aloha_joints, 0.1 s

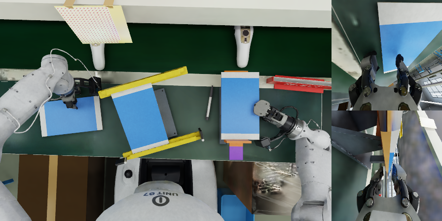R joints 92 44 -98 -56 -125 34 -83, 337 -335 89, 48 88 1, 0 0 100, 24. L joints 11 -44 17 -73 25 -50 -62, 361 367 18, -27 13 -95, -96 -16 25, 49. Camera 298 -12 962, 3 1 -100, 0 -100 -1
[0.193, -0.762, 0.299, -1.270, 0.434, -0.876, -1.077, 0.41, 1.605, 0.769, -1.704, -0.979, -2.183, 0.597, -1.450, 0.20]

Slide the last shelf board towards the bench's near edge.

[0.189, -0.730, 0.304, -1.325, 0.433, -0.853, -1.088, 0.41, 1.605, 0.769, -1.704, -0.979, -2.183, 0.597, -1.450, 0.21]
